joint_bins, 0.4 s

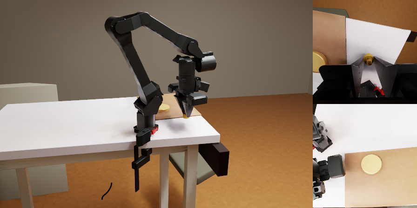R joints -32 65 35 -58 0 0, 134 -82 47, 2 -1 -100, -53 -85 0, 21. Camera -785 -574 447, 78 53 -33, 56 -83 0

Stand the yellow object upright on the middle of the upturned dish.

134 128 133 122 128 128 44
